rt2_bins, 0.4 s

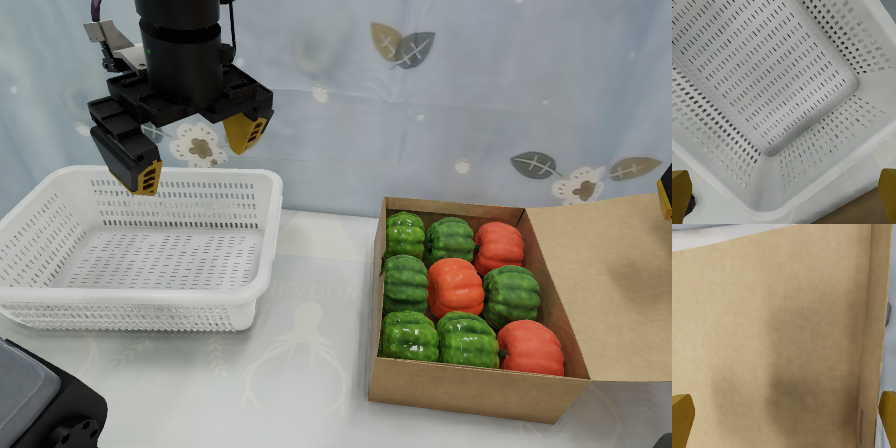R 249 -336 172, 28 14 -95, -2 -99 -15, 92. L 245 180 192, 11 17 -98, 82 -57 -1, 93. Camera -70 16 405, 75 5 -66, 9 -99 3

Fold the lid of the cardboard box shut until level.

0 131 143 147 150 110 122 2 128 128 128 128 128 128 0
